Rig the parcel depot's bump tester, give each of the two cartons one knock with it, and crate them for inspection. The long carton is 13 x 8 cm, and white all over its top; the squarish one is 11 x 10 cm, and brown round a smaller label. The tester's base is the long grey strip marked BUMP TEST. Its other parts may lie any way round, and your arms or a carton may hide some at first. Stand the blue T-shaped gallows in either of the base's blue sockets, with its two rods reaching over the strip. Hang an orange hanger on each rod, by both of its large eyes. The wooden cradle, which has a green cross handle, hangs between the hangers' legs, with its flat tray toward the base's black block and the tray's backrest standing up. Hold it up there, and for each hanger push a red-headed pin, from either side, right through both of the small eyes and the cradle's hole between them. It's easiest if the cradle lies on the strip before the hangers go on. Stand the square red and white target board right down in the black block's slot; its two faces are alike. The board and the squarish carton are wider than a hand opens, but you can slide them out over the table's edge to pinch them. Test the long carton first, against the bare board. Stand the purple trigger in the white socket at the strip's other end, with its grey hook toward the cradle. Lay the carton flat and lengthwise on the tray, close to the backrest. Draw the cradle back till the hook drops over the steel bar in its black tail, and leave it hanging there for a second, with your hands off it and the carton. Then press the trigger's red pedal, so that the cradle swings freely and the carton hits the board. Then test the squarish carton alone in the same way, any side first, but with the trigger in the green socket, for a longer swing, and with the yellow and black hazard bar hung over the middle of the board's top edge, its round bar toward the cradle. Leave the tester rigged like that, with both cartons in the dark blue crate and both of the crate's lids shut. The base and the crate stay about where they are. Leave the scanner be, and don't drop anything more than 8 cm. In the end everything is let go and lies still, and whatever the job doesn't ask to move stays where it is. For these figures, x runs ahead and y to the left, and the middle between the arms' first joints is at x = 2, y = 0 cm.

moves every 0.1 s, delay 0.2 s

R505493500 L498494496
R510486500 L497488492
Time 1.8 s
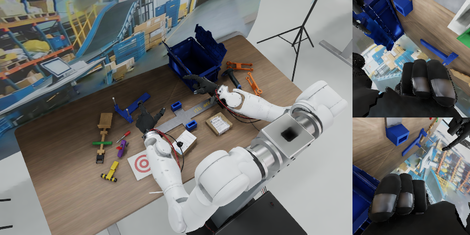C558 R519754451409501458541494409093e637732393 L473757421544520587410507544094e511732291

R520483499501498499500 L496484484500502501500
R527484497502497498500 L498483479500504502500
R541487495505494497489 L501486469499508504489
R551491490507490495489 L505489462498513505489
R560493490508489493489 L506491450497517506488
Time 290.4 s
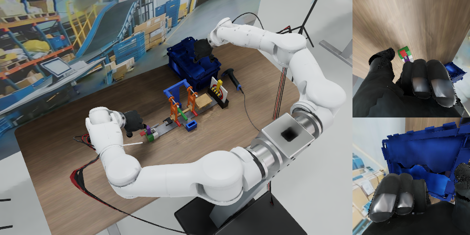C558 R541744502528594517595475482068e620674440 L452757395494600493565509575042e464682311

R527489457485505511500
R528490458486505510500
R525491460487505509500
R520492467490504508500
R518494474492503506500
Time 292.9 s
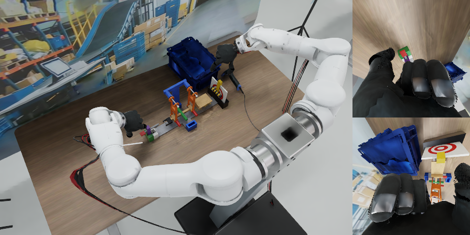C558 R560736474503598480596492474068e656673432 L452757395494600493565509575042e464682311

done
